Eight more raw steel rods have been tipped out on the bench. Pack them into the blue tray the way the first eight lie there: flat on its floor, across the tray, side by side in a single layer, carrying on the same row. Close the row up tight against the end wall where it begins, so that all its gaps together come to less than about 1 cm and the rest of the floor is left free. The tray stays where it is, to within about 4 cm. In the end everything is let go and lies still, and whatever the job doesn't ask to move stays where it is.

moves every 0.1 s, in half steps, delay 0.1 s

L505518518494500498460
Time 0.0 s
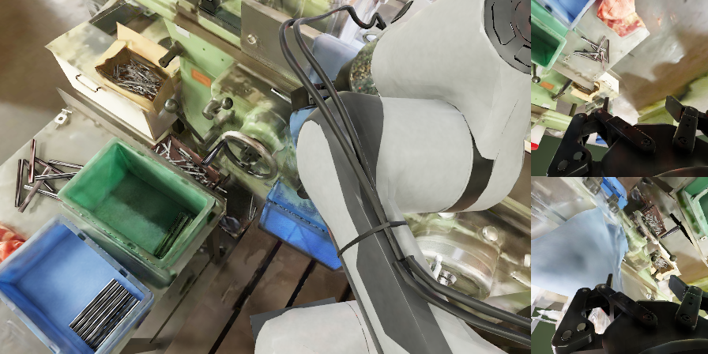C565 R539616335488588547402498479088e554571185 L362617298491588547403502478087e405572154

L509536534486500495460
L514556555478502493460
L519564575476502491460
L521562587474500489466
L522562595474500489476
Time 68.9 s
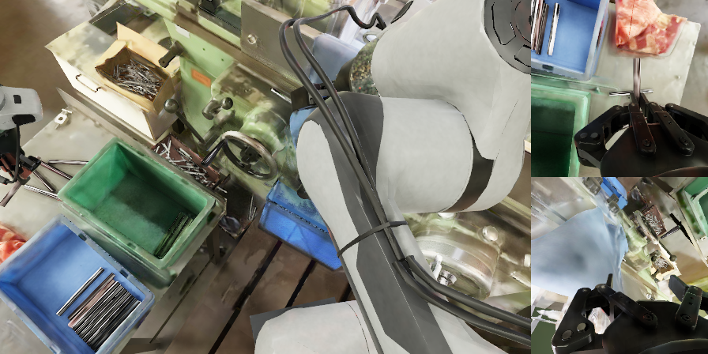C565 R539616335488588547402498479087e554571185 L394681322491598482408498538011e395548237

L540452388506514510490
L521468417506508508490
L523476421506508508490
L525480419506508506490
L536482409506510506490
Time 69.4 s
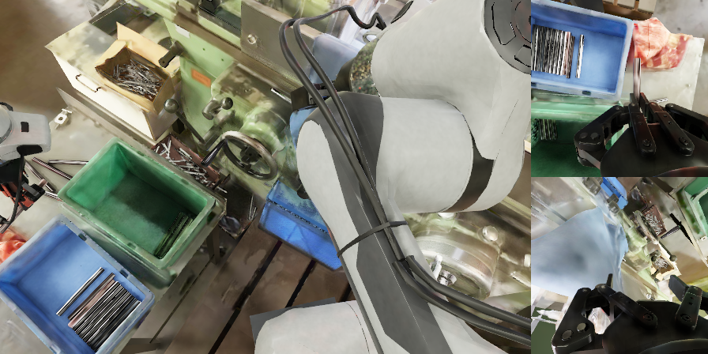C565 R539616335488588547402498479087e554571185 L404673305488598483412497547011e394545217

L529484427506508504490
L533488423506508502490
L537494419506508500490
L546500410504508498490
L535502425504506498490
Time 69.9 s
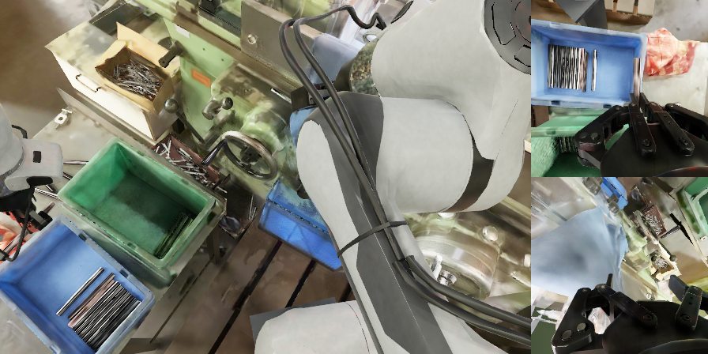C565 R539616335488588547402498479087e554571185 L410672294485597483415497553011e393545207

L533514427504506498490
L531522433504506498490
L531530435504506498490
L530530443506504496490
L524524461508502496490
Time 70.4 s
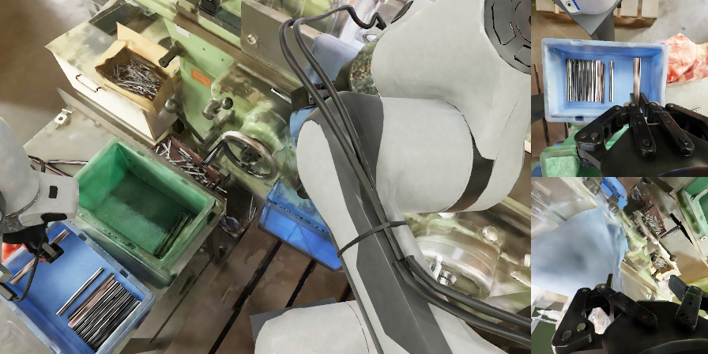C565 R539616335488588547402498479087e554571185 L416675282485597481419499559011e392545201

L517526475508502496490
L511526484510500496490
L510528490510500496490
L510528492508500496490
L510528492508502496490
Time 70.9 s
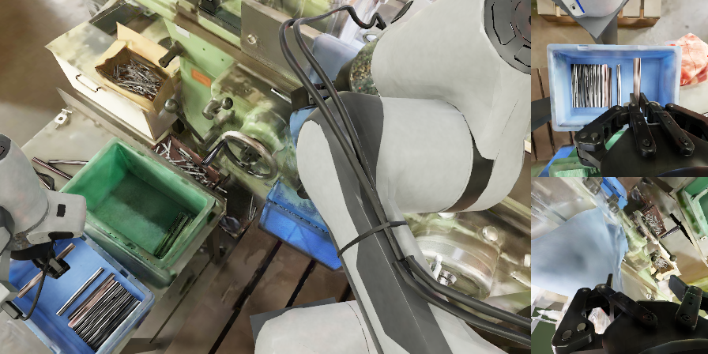C565 R539616335488588547402498479087e554571185 L418679278486597481420500560011e391546200

L510530494508502496490
L510530494506502496490
L510528494506502496490
L510522496506502496490
L510518498506502496490
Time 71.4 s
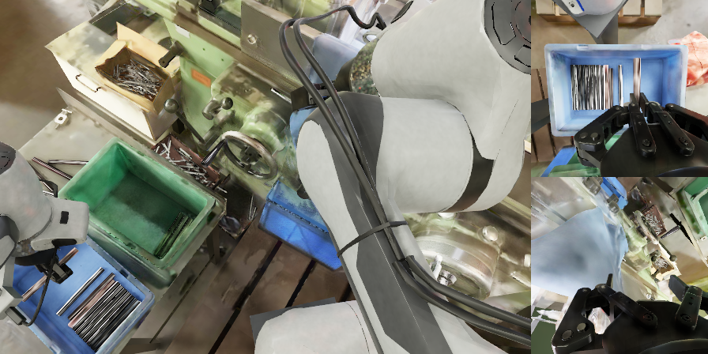C565 R539616335488588547402498479087e554571185 L419682276486597481421501561011e392545201

L508514500506502496490
L508512500506500496490
L508510500506500496490
L508510500508500496490
L506508500506500498490
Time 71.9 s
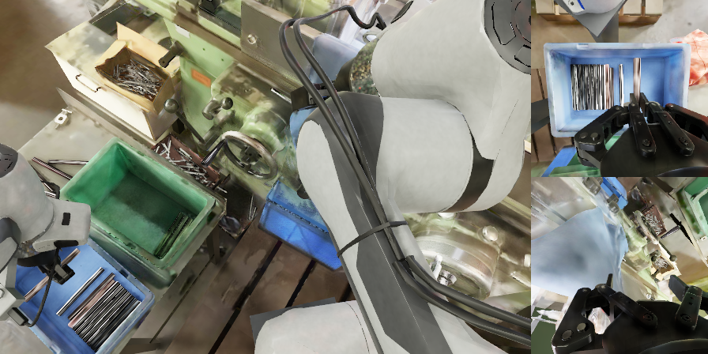C565 R539616335488588547402498479087e554571185 L420683277487597482421501562011e392545202

L502506498
hold
hold
hold
L500496500
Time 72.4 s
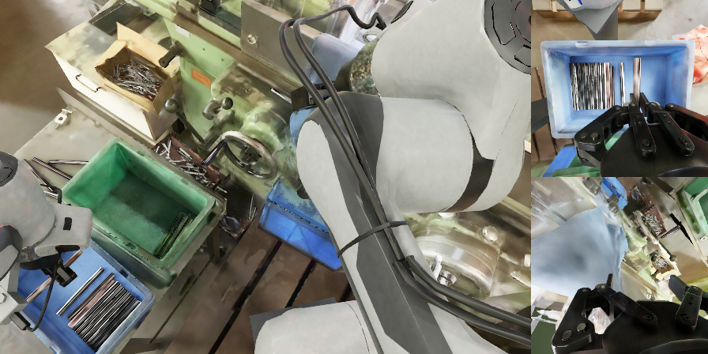C565 R539616335488588547402498479087e554571185 L420685276487598484422500562011e392545202

L498496500
L498496500
L498496500
hold
hold
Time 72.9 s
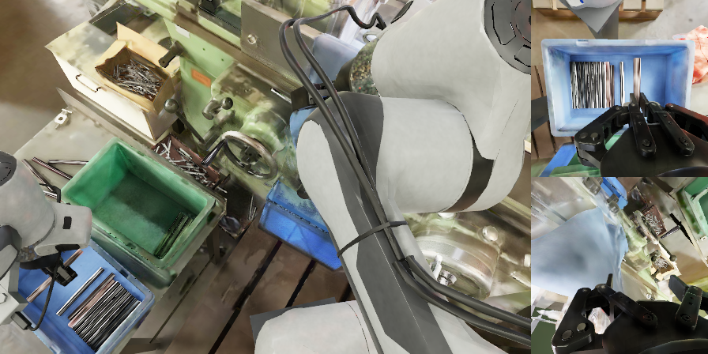C565 R539616335488588547402498479087e554571185 L420684277488598484421500561011e391545202

hold
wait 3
L494522502
L490546504
L490574506
L490598508
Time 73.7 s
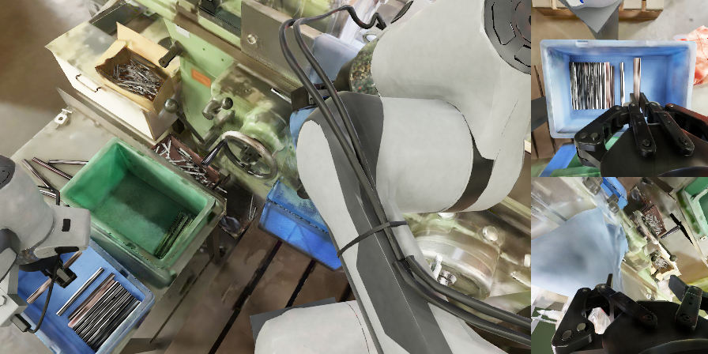C565 R539616335488588547402498479087e554571185 L420687276488598485421500561011e392545205

L490604510
L492606510
L494598512
L496582512
L498572512
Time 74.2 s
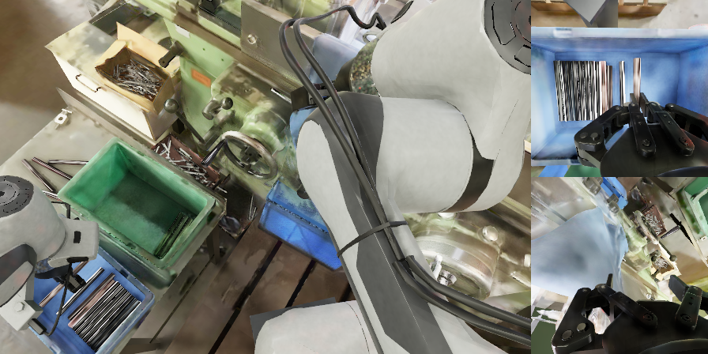C565 R539616335488588547402498479087e554571185 L419701275488598485421500561011e398545219

L499562514
L501554516
L501544516
L503532514
L506522512
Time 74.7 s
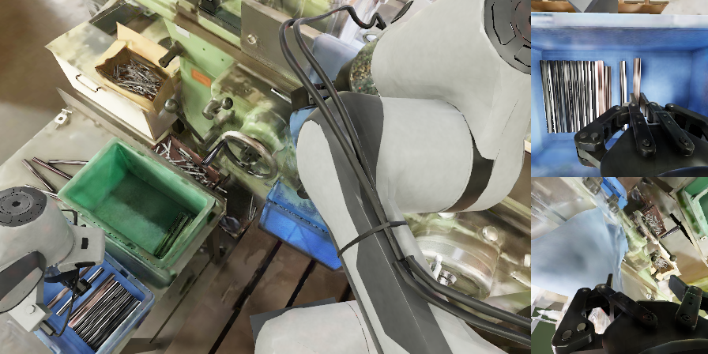C565 R539616335488588547402498479087e554571185 L418709275487598484421500561011e401546230

L510516508
L514514507
L514514505
L520514501
L524512497
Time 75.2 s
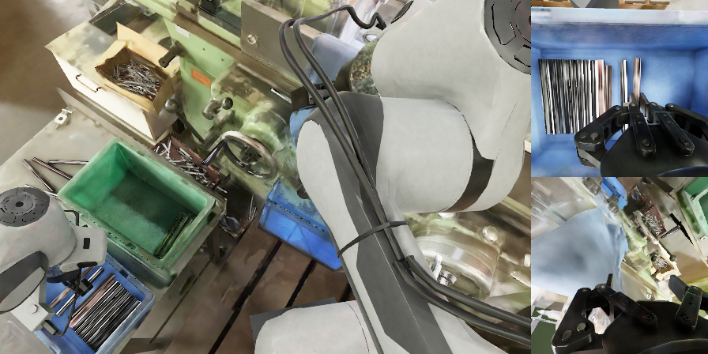C565 R539616335488588547402498479087e554571185 L419710275487598484420500561011e402547232

L522512497
L520512499500504500514
L516512501500502498506
L512512500500502498506
L512512500
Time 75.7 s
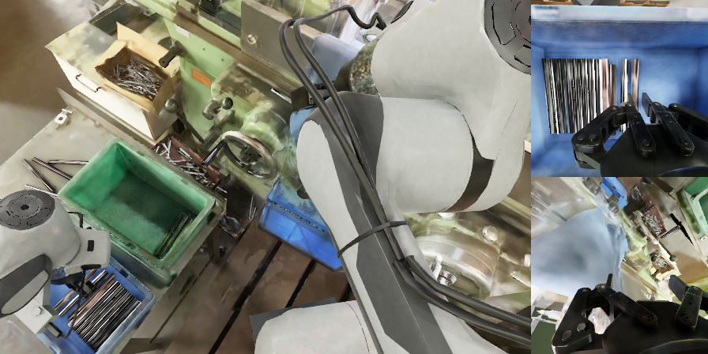C565 R539616335488588547402498479087e554571185 L420710274487598484421499561017e403547232

L510512500
L510512500
L506510500
L502508502
L502506502
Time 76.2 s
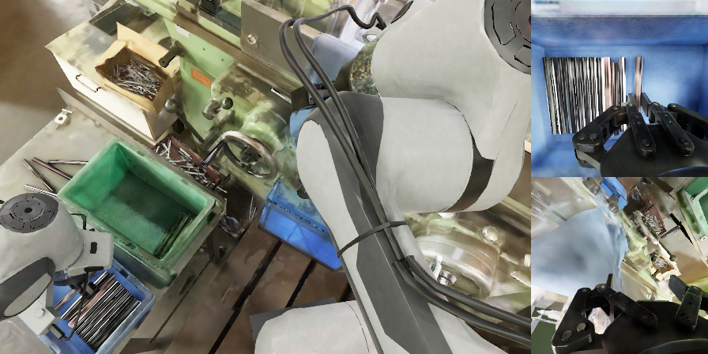C565 R539616335488588547402498479087e554571185 L421711274487598485422500562017e403547233

L502504502
hold
hold
hold
hold
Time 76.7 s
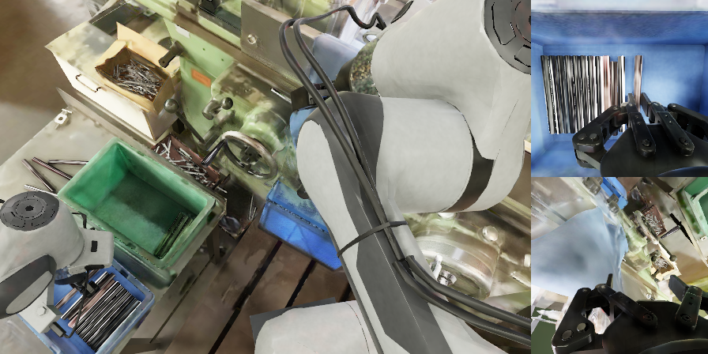C565 R539616335488588547402498479087e554571185 L421712275487598484421500562017e403547234

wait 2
L500470500500504500500
L500440502498506500500
L495394514498518498500
L489352526496530496500
L480330549498536494513
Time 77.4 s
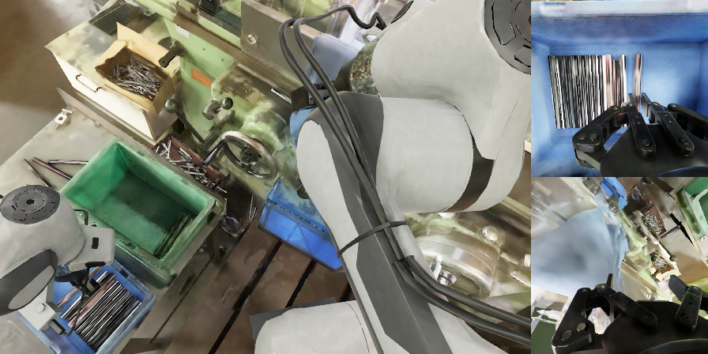C565 R539616335488588547402498479087e554571185 L423707276487598483423501564017e402547229

L481362537500528494513
L474368545498530494510
L466384561496532494500
L461384587494536494500
L456402600494534496500
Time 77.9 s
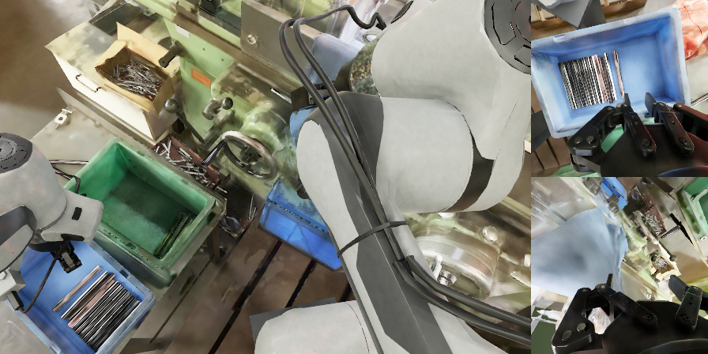C565 R539616335488588547402498479087e554571185 L422682288489598486438504579030e395544211

L452422602496532500500
L450440596496530502500
L455462570494524504500
L453474572494524506500
L451480580494524506500
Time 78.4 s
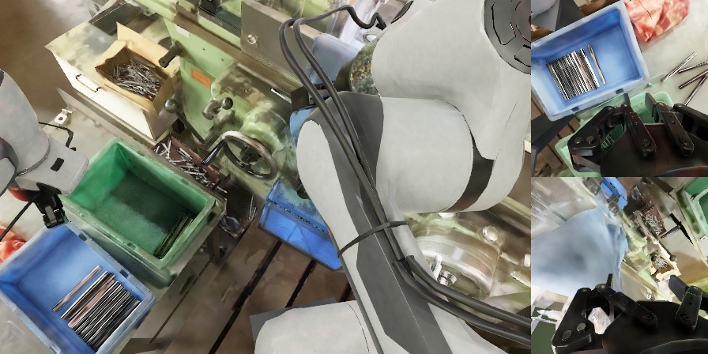C565 R539616335488588547402498479087e554571185 L420672303490599489451505587030e394544214

L446478592496526506500
L449480576496522508500
L447486580496522508500
L447492584496524508500
L444494594496526508500
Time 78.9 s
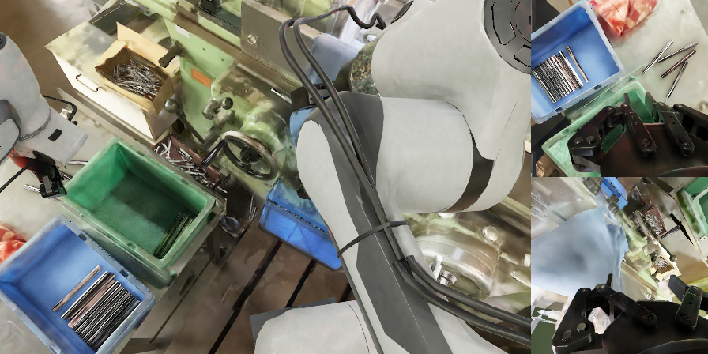C565 R539616335488588547402498479087e554571185 L417671317489599491462504592030e396545224

L445494578496520510500
L445502582498522510500
L445510584500524510500
L442516594500526510500
L447512582502520510500
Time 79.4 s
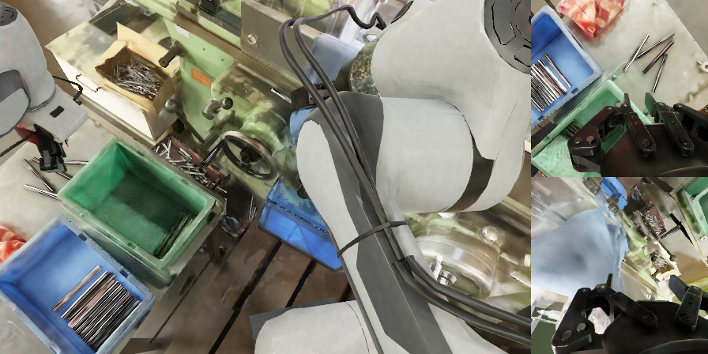C565 R539616335488588547402498479087e554571185 L414673331487599492474504596030e399547235

L447528580502522510500
L449538574504522510500
L449542570504522510500
L449540564504520510500
L452524550502516510500
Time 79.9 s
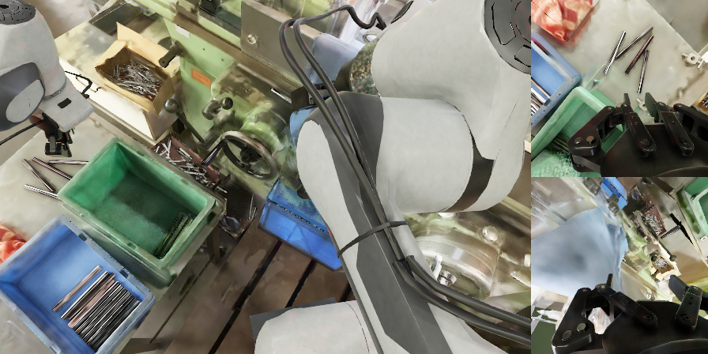C565 R539616335488588547402498479087e554571185 L412680342485599495485502599030e401551246

L454520538502516510500
L455514530502514508500
L455512524504514508500
L455510520504512508500
L455508518504510508500
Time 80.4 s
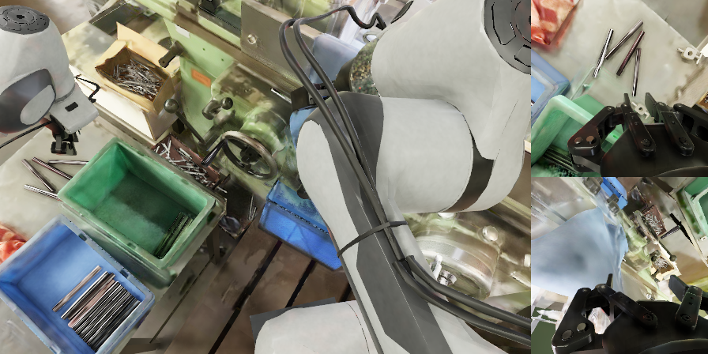C565 R539616335488588547402498479087e554571185 L411687347484599497492502600030e402555253

L457508516502510508500
L455506516502510508500
L455506516502510508500
L455500516504508508500
L457494514504508508500
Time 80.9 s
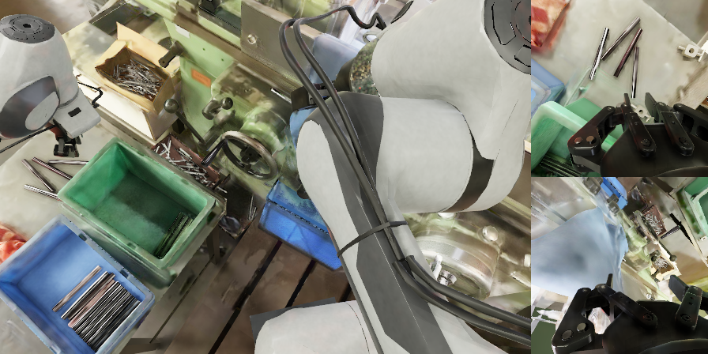C565 R539616335488588547402498479087e554571185 L411691348483599498494501600030e402556255

L457490512502506508500
L458486510502506508500
L458486510502506508500
L458486510502506508500
L464486509502504506500
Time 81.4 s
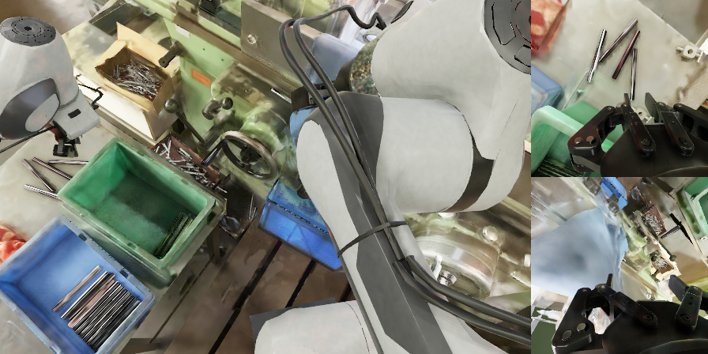C565 R539616335488588547402498479087e554571185 L410691349482598499496501600030e402556255

L476488505
L490490500
L498492496
L502494494
L502496494
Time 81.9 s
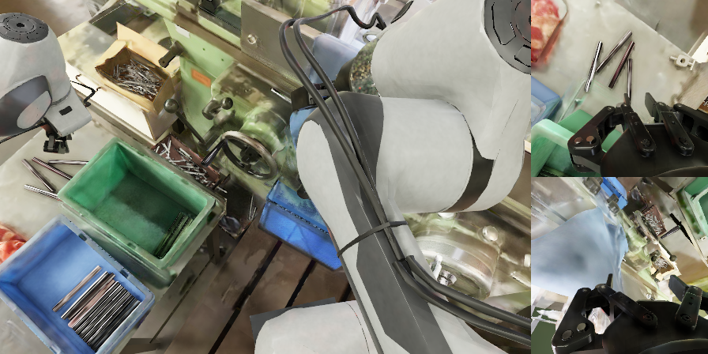C565 R539616335488588547402498479087e554571185 L406690350480598500497500600030e402556255

L502498494
L502498492
L502500492
L502500492
L502500492
L500500492
L500500494
L500500496
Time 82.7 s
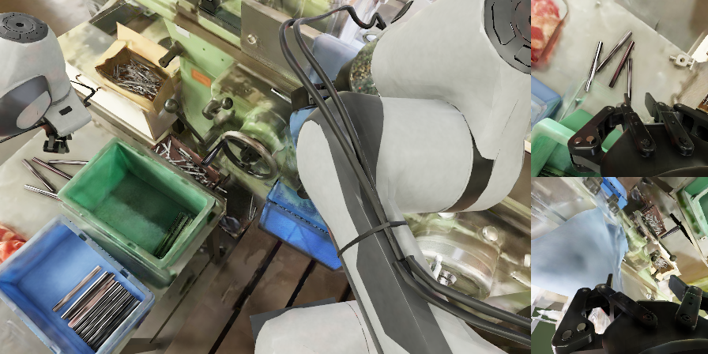C565 R539616335488588547402498479087e554571185 L406689350480598500498500600030e402556255

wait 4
L496530500
L492560502500504500500
L492558504
L490576512
L487580520
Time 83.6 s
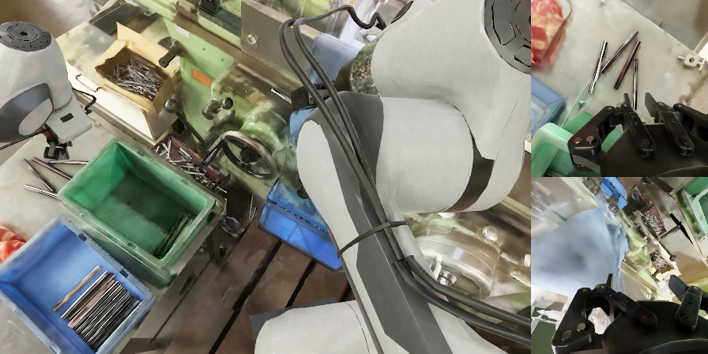C565 R539616335488588547402498479087e554571185 L405693347479598498498502600030e402557256

L485580521504504498500
L485576521504504498500
L489558522506504500500
L489548524506502500500
L489542524506502500500
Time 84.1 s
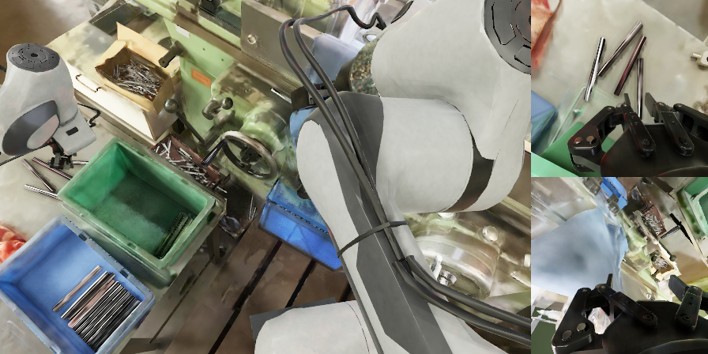C565 R539616335488588547402498479087e554571185 L404704347479598497501503600030e403561262

L489540524506500498500
L489538524506500498500
L489538524506500498500
L489538524
L489538524
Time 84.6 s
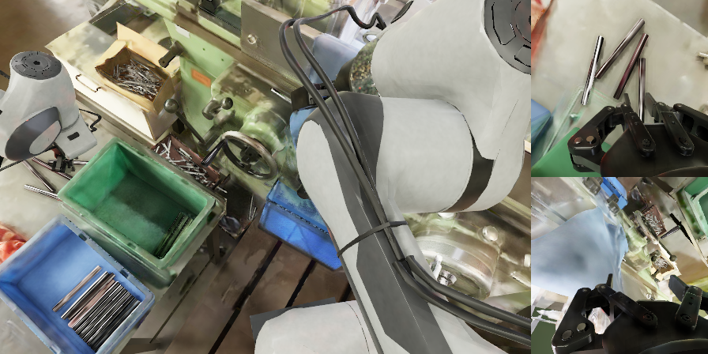C565 R539616335488588547402498479087e554571185 L403708347480598498501503600030e403562264

L489536524
L491530526
L491524526
L493520526506500500500
L493518526506500500500
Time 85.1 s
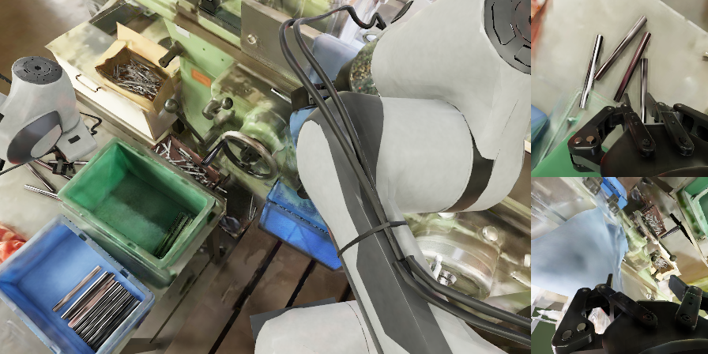C565 R539616335488588547402498479087e554571185 L403710346480598498501503600030e403564266

L493518526
L493518526506500500500
L493518522
L495514518
L500508510
L502502506
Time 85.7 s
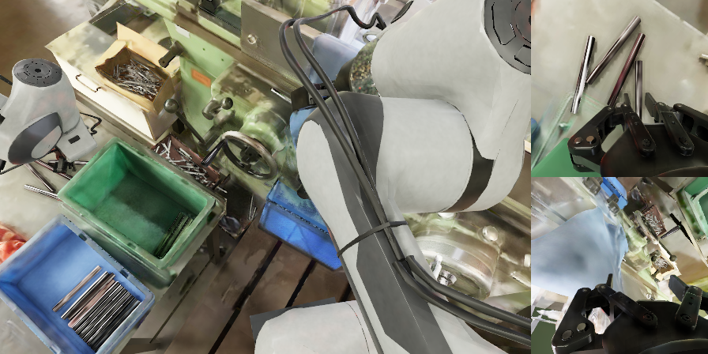C565 R539616335488588547402498479087e554571185 L402713349480598500502500600030e403565268

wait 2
L502498496
L500498496
L500498496
L500498496
L500498496
L500498496
L500498496
L500498496500500500470
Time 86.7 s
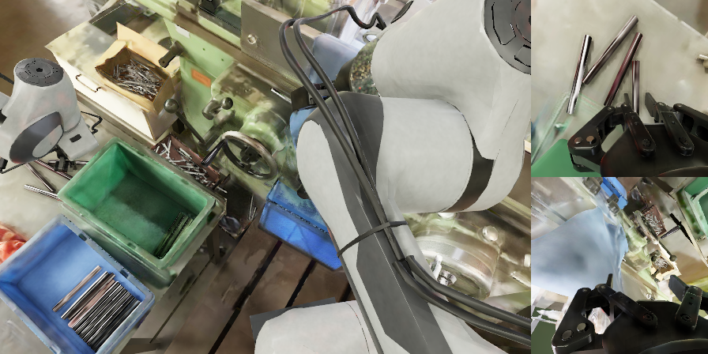C565 R539616335488588547402498479087e554571185 L402713350479598500501500600030e403566268

L500498496500500500470
L500498496500500500473
L502498496500500500483
L500498496500500500488
L500498496500500500488
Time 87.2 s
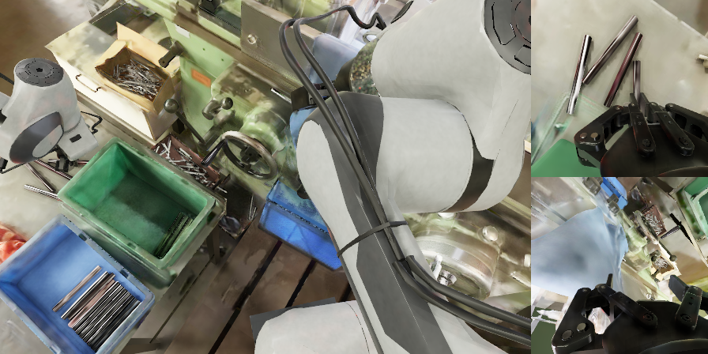C565 R539616335488588547402498479087e554571185 L402713350479598500501500600012e403565268

L502498496500500500488
L502498496
L502498496
L502498496
L502498496
L500468496500496500490
L500438498500494500490
L500392496502482502490
L500354490502472504490
L505332474502464504490
L510326458504460504490
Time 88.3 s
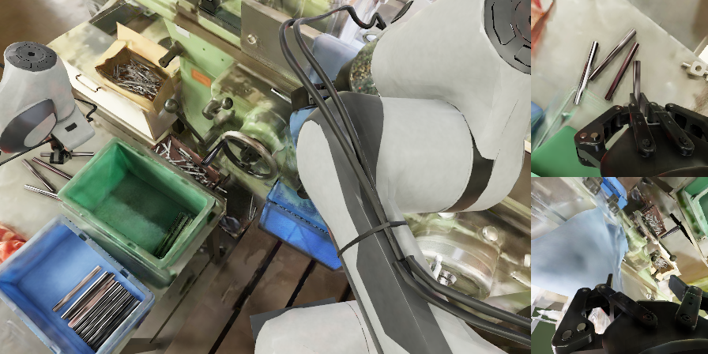C565 R539616335488588547402498479087e554571185 L401697351477597501491497600012e402559259

L517338429504458502490
L522354405502458500490
L524392391500462498490
L526424387500466496490
L526446389500470494490
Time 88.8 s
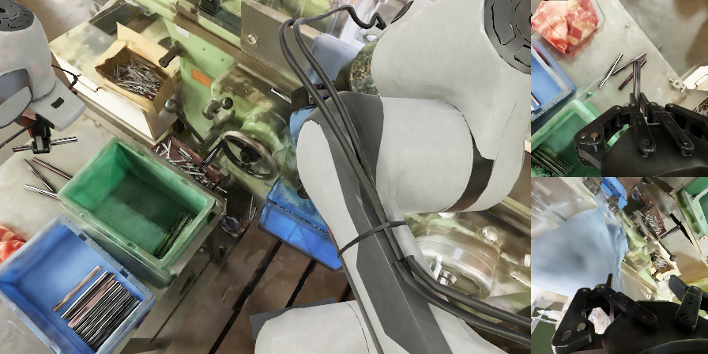C565 R539616335488588547402498479087e554571185 L404672338473596499468492594012e399549239

L523466413498478494490
L523476415498478494490
L526482411498476494490
L530484403498474492490
L527484419498480492490
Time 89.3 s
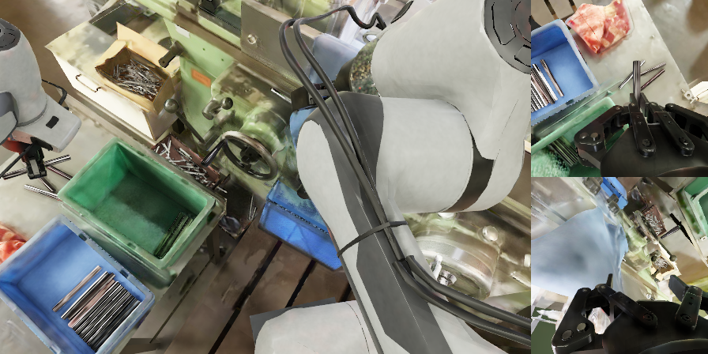C565 R539616335488588547402498479087e554571185 L406670322474596496455491589012e396545225

L527488417498480492490
L527492413498478492490
L532496403496474492490
L529494419496480492490
L529498419496478492490
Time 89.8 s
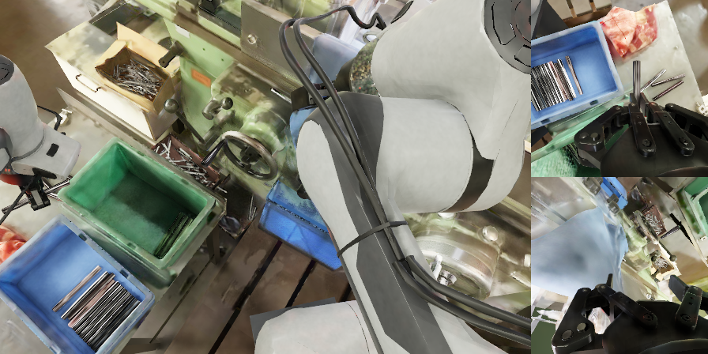C565 R539616335488588547402498479087e554571185 L410671307476597493444492582012e394544215

L529502417498478492490
L532508407496474490490
L529504425498480490490
L531510427498480490490
L531514431498480490490
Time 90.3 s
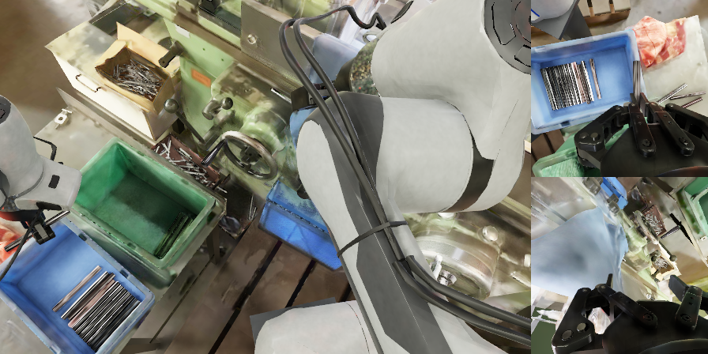C565 R539616335488588547402498479087e554571185 L412674294478597489434494575012e392545207

L533520435498478490490
L532520443500480490490
L531512463502486490490
L529512477502488490490
L529512487502490488490
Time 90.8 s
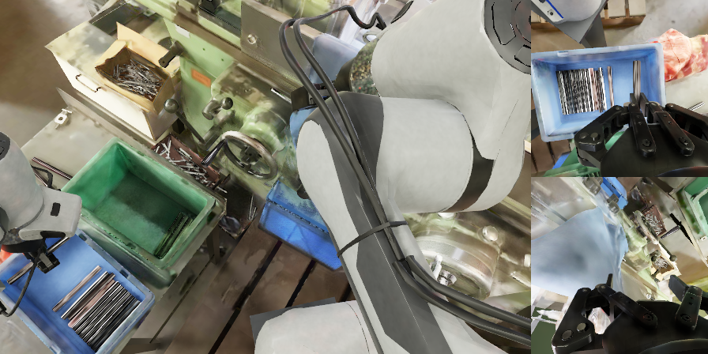C565 R539616335488588547402498479087e554571185 L413679281481597485426496568012e390545201

L528512491502490488490
L528512495502490490490
L528510497502492490490
L528508499502492490490
L528508501500492490490
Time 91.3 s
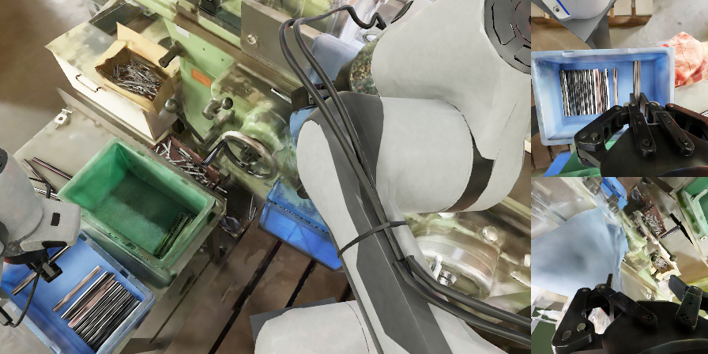C565 R539616335488588547402498479087e554571185 L414683278483597484424497565011e390546201

L528510501500492492490
L528506505500494492490
L528502507500496492490
L528500511500496492490
L528498513500498492490
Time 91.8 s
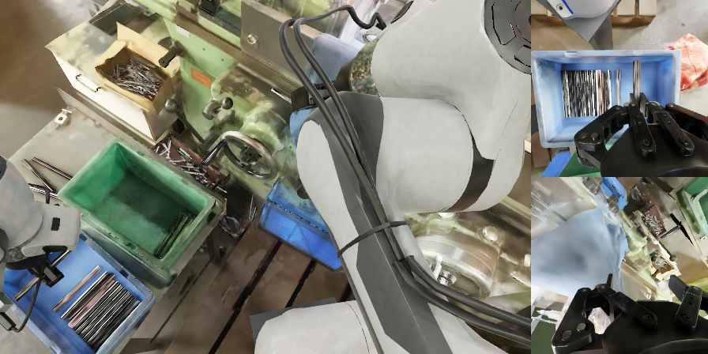C565 R539616335488588547402498479087e554571185 L414684276484597484422498563011e390546201

L528496513500498492490
L528496513500498492490
L524496513
L516498513
L510498510
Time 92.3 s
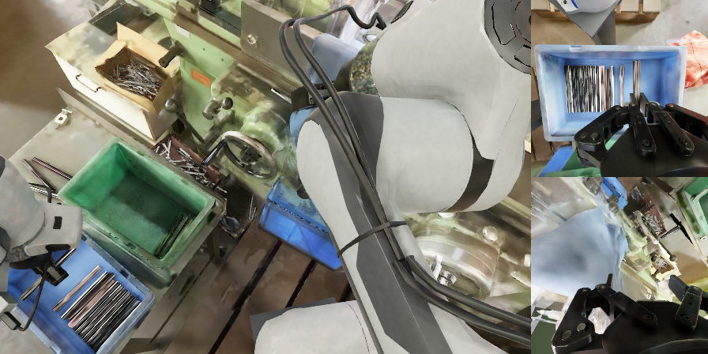C565 R539616335488588547402498479087e554571185 L417684277487598484421499561011e390545201

L504498508
L502500504
hold
hold
hold
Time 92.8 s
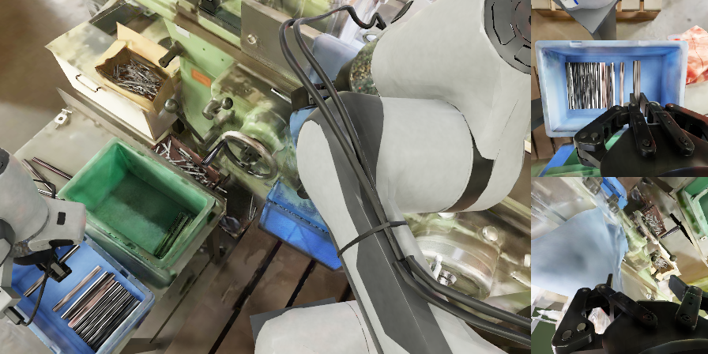C565 R539616335488588547402498479087e554571185 L418684278487598484421500562011e391545203

L496498498
L496498498
L496498498
L496498498
L496498498
L496498498
L492522498
L488544498
L488574498
L488598498
L490604496
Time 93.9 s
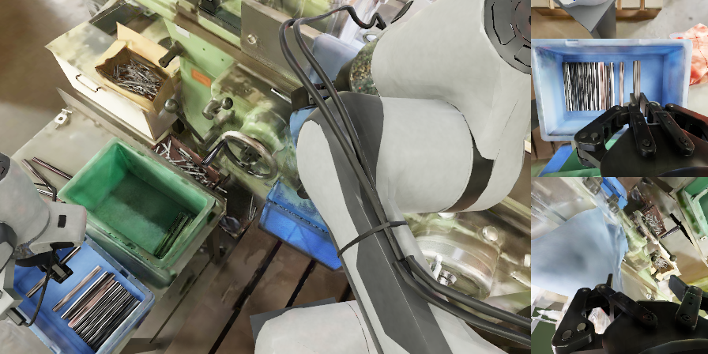C565 R539616335488588547402498479087e554571185 L417690278489598484421501561011e393545209

L492602498
L492594500
L494578502
L494566502
L496556504
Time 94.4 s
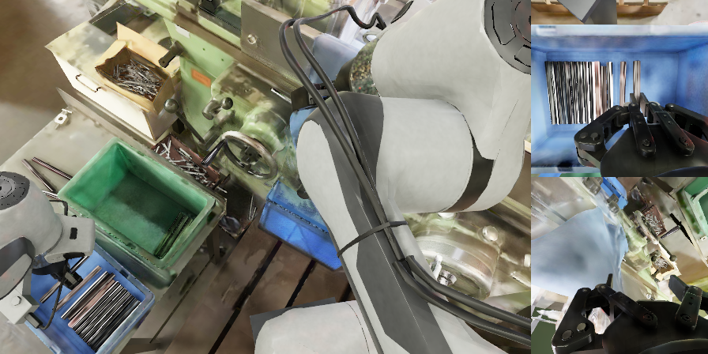C565 R539616335488588547402498479087e554571185 L416704277489598483421502561011e398545224

L498546506
L500538508
L502528506
L504518504
L508512500
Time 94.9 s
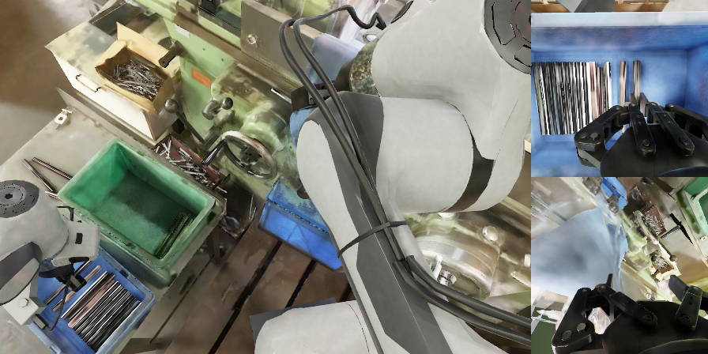C565 R539616335488588547402498479087e554571185 L416710277489598483422502562011e401547233

L514508497
L512506496
L516506493
L516506491
L514506491
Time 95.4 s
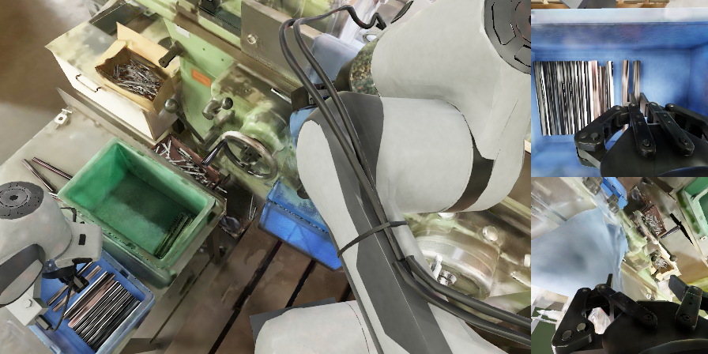C565 R539616335488588547402498479087e554571185 L417711276489598482422502562011e402547234

L512506492504498504514
L510506492504498502506
L508506494504498502506
L506506494
L506506492
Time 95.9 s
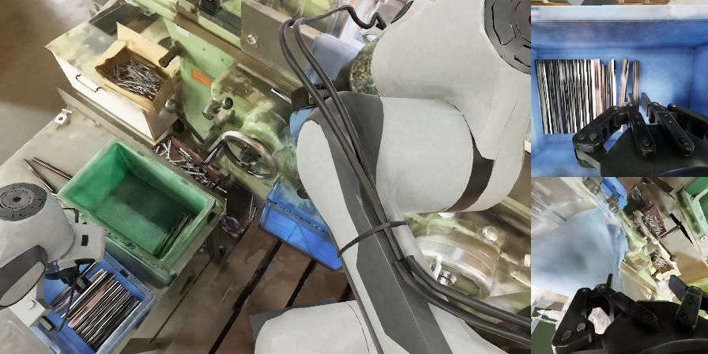C565 R539616335488588547402498479087e554571185 L418711276488598483421501562017e402547234

L504506492
L502506492
L500506494
L498504496
L498502498
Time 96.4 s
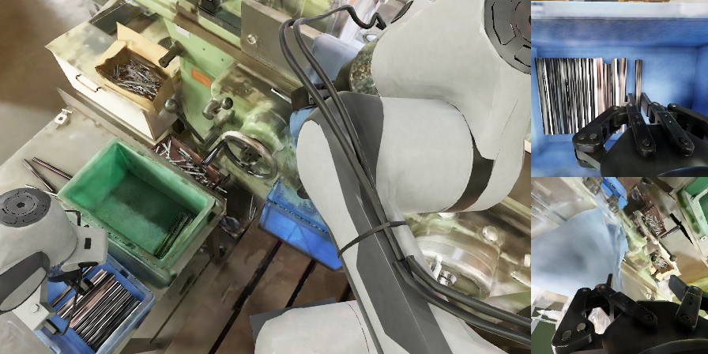C565 R539616335488588547402498479087e554571185 L419711276488598484421500561017e402547234

L500502498
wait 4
L498474500498504500500
L498446500498508500500
L496408506498524500500
L493370514498538496500
L491346530498548494513
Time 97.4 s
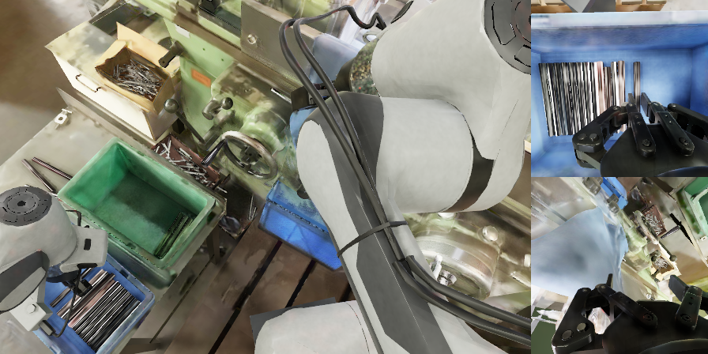C565 R539616335488588547402498479087e554571185 L419708275486598484425500566017e401546229

L488334540498552492513
L482340551498554490510
L478350561496556490500
L471378571496554492500
L467400577496550494500
